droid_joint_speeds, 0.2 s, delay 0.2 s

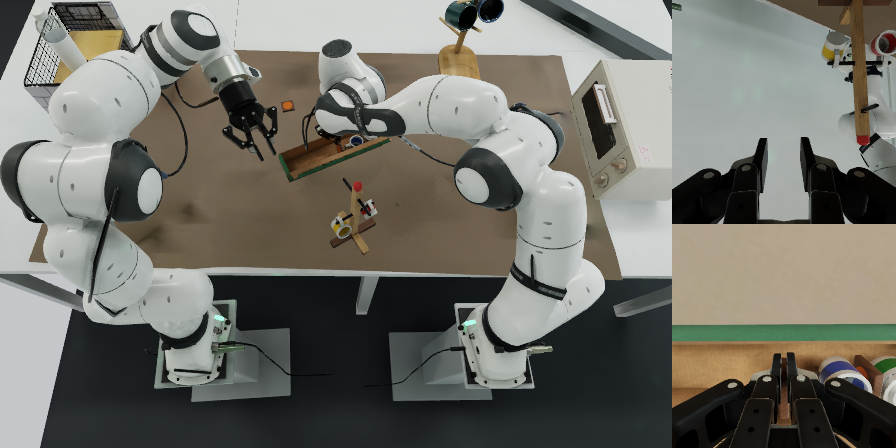R joints 28 31 12 -92 -8 122 19, 529 26 49, -1 1 -100, 43 -90 -1, 7. L joints 0 2 -12 -111 -40 62 -41, 322 186 285, -78 -46 -42, 51 -86 0, 29. Camera -203 21 1079, 40 0 -92, 1 -100 0

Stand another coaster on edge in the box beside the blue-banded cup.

[0.00, -0.01, -0.01, -0.05, 0.00, 0.04, 0.00, 1.00, 0.00, -0.01, 0.00, 0.00, 0.00, 0.01, 0.00, 0.67]
